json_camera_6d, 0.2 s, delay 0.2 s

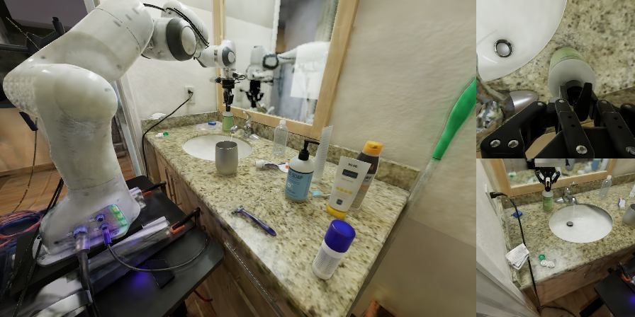R -63 -318 1044, -4 89 46, -34 -44 83, 26. Camera 327, 2 -90 -44
{"arm": {"position": [-0.063, -0.318, 1.044], "rotation": [-0.938, 0.127, -0.321, -0.344, -0.439, 0.830], "gripper": 0.026}}

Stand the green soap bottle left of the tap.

{"arm": {"position": [-0.048, -0.315, 1.042], "rotation": [-0.950, 0.155, -0.273, -0.313, -0.421, 0.851], "gripper": 0.000}}
